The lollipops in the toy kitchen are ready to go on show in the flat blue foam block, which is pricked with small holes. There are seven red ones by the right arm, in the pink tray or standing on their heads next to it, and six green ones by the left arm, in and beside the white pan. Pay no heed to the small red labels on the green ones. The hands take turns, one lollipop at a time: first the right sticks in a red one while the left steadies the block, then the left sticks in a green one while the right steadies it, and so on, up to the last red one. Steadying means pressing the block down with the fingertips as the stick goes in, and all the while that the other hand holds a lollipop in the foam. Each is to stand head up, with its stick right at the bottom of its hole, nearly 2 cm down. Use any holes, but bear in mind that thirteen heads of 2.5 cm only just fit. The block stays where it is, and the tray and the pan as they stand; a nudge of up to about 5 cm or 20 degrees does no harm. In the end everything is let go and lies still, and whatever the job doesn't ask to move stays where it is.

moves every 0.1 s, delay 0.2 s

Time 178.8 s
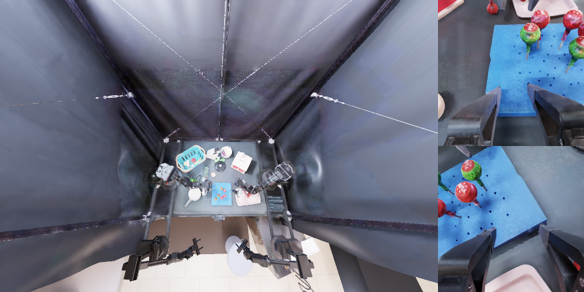C564 R537800291427565519545525586049 L497803294590544504504501400032

R510493495479502501500 L496508501
R510493495479502500500 L496507500
R510493495479502499500 L497505499
R511494496479502498500 L497504500
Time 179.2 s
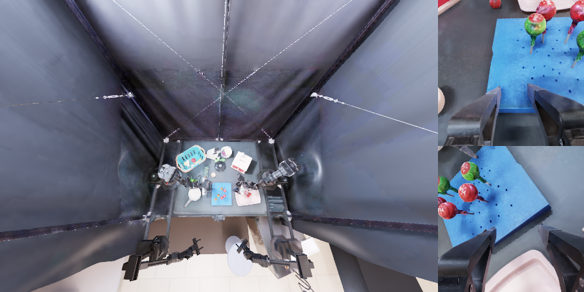C564 R541799290427568503549549573049 L497805295589544505505502400032

R511494496480503497500 L497504500
R511494495481503495500 L496505500
R512495495482504494500 L496505500
R512494495481505493500 L497504500
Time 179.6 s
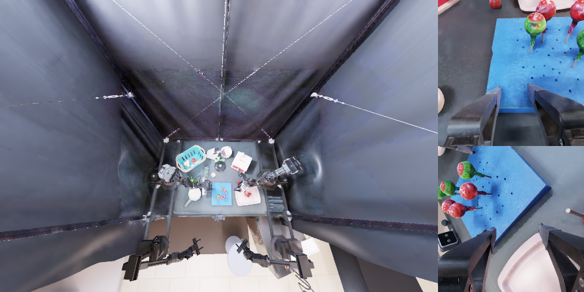C564 R544797289430571489556563553049 L497805294590544505504502400032

R512494495482506491500 L497504500
R512494496482506489500 L496504500
R514495496486505487500 L496504500
R513495497489504487500 L496504500
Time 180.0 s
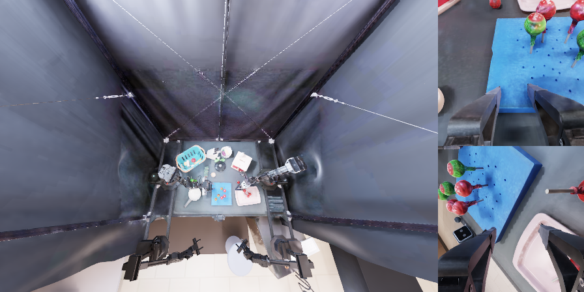C564 R549796287437574477569567528049 L497805294590544505505502400032

R511492496491504486500 L497504500
R510491496491505485500 L497504500
R510491496494505484500 L497504500
R510491496495506483500 L496504500
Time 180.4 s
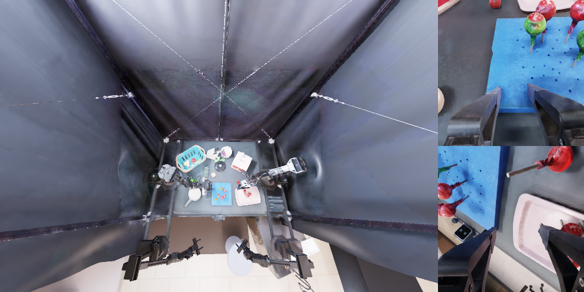C564 R555796286454583470585551510049 L497805294590544505504502400032

R510490496499506482500 L496504500
R511491496501505481500 L496504500
R511493496505504482500 L497504500
R512494495507504482500 L497504500
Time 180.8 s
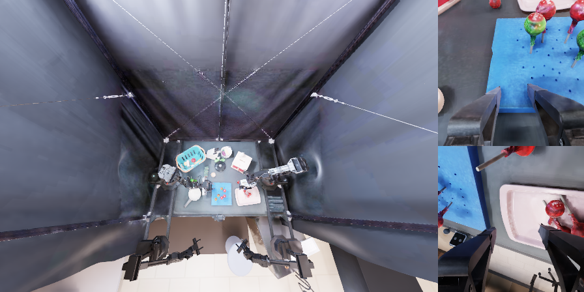C564 R560794286470591471595531499049 L497805294590544505504502400032

R511494495510504483500 L498503500
R511494495513504483500 L498503500
R509494495514502486500 L497504500
R508495495514501489500 L497504500
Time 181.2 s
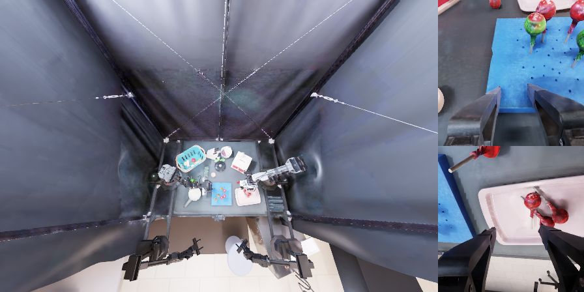C564 R565793285490598483599509491049 L497805294590544505505502400032

R505499496511500493500 L497504500
R503502497509500496500 L498503500
R501502497505499498500 L498503500
R498501496502498500500 L498503500
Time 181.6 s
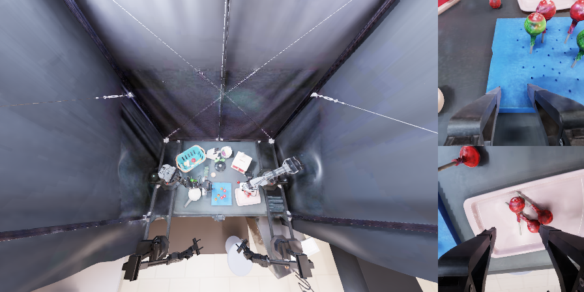C564 R568794285502600498599498487049 L497805294590544505505501400032

R497503496 L498503500
R497503496 L498503500
R498502497 L498503500
R500500497 L498503500
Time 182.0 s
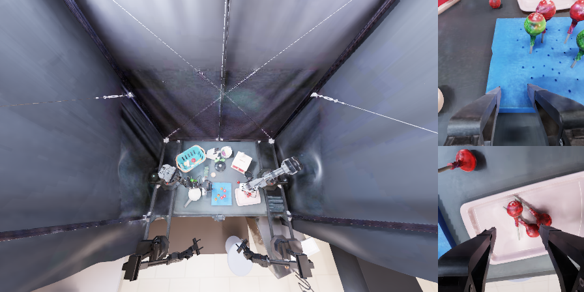C564 R568795285502600499599498487049 L497805294590544505505501400032

R500499498 L498503500
R500499497 L498503500
R500499497 L498503500
R501500498 L498502500
R501500498 L498502500
R500499498 L498502500
R501499497 L498502500
R500499498 L498502500
R500499497 L498502500
R500499498 L498502500
R501500498 L498502500
R500499497 L498502500
R500499497 L498502500
R501500498 L498502500
R501500498 L498502500
R500499497 L498502500
R501499498 L498503500
R501500498 L498502500
R500499498 L498503500
R500499498 L498502500
R500499498 L498502500
R501500498 L498503500
R500499497 L498503500
R500501499498497498484 L498503500
R500503501496497496484 L498502500
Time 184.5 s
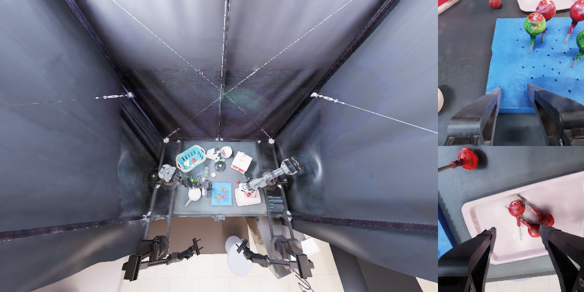C564 R567795284502600499599498488049 L497806294590544505505501400032

R499509503491497493490 L498502500
R497514505487497491500 L498502500
R497519503489498493500 L498502500
R498519500492500496500 L498502500
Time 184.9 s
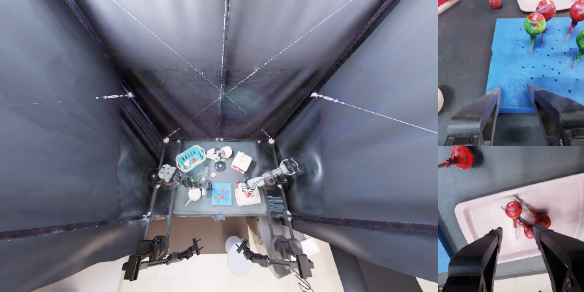C564 R568799285511599490599489494034 L497806294590544505505501400032

R500518497495500498500 L498502500
R502516497496500498500 L498502500
R501511499 L498502500
R501509499 L498502500
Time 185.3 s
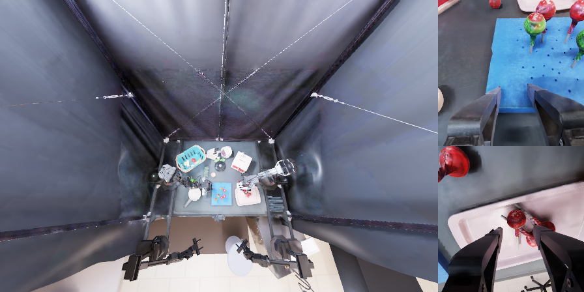C564 R568805285515597483599484494034 L497806294590544505505501400032

R502508499 L498502500
R502508498 L498502500
R502508498 L498502500
R502507498 L498502500
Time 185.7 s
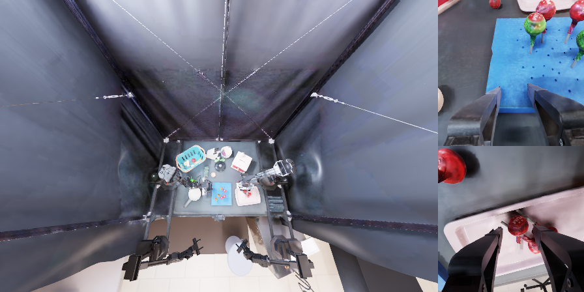C564 R568808285515597482598484494034 L497806294590544505505501400032

R502506498 L498502500
R502504498 L498502500
R502502498 L498502500
R503501498 L498502500
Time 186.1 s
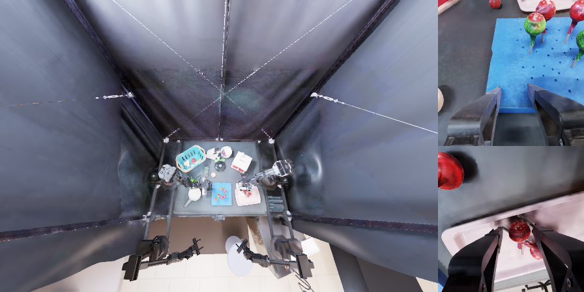C564 R568810285515597482598484493034 L497806294590544505505501400032

R503501498 L498502500
R502501498 L498502500
R502500498 L498502500
R502500498 L498502500
R502500498 L498502500
R502500498 L498502500
R502500498 L498502500
R501500498 L498502500
L498502500
L498502500
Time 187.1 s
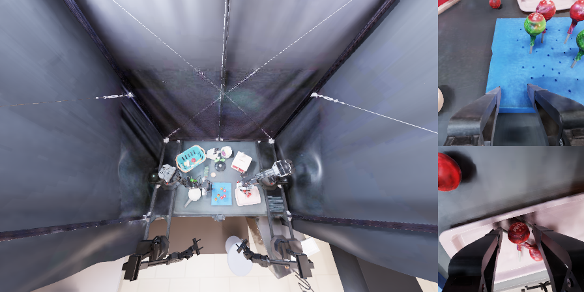C564 R568810285515597482598484494034 L497806294590544505505501400032

L498502500
R500499499500499500475 L498502500
R500499499500499500475 L498502500
R501500500500500500485 L498502500
R500500501500500500486 L498502500
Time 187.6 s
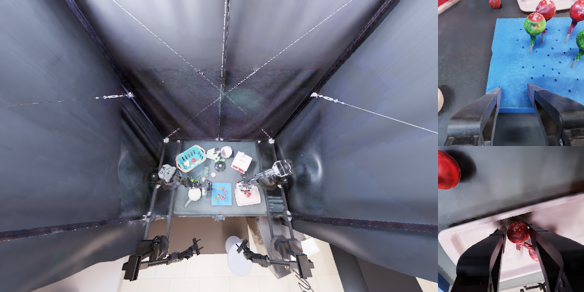C564 R568810284515597482599484495024 L497806294590544505505501400032

R499499500500500500486 L498502500
R499497500 L498502500
R499496501 L498502500
R498488502 L498502500
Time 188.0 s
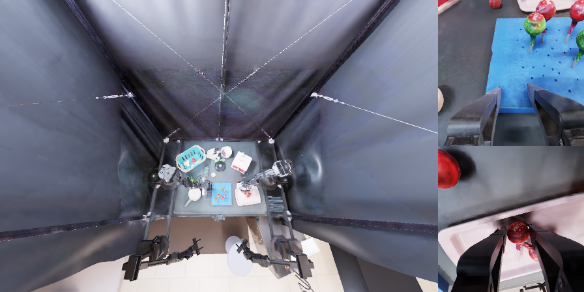C564 R569810284515597482598483495024 L497806294590544505505501400032

R495481503 L498502500
R489472504499498506490 L498502500
R485469504498496511490 L498502500
R482474502497493516490 L498502500
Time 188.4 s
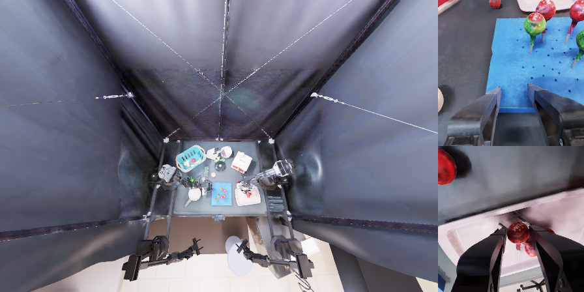C564 R569806284516597482598483497024 L497806294590544505505501400032

R481482499497491519490 L498502500
R482488498498490520490 L498502500
R484491497498489520490 L498502500
R485492495499488520490 L498502500
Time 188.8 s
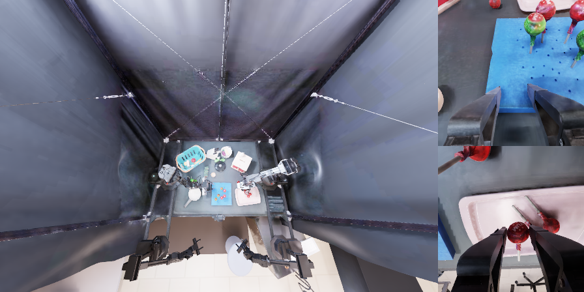C564 R564800284500598479600502509024 L497806294590544505505501400032

R485492494499488520490 L498502500
R485492494500488519490 L498502500
R485492495501488519490 L498502500
R484492494502488519490 L498502500
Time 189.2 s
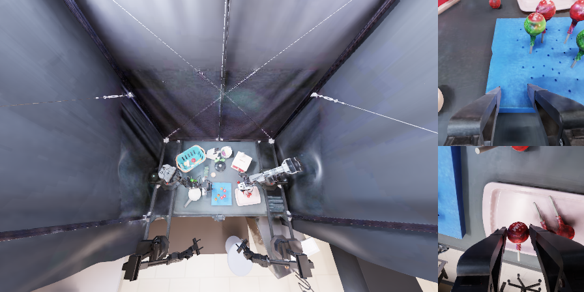C564 R559798282479595476593527526024 L497806294590544505505501400032

R484492494502487520490 L498502500
R484491494503487520490 L498502500
R484491494504488520490 L498502500
R484491494505488519490 L498502500
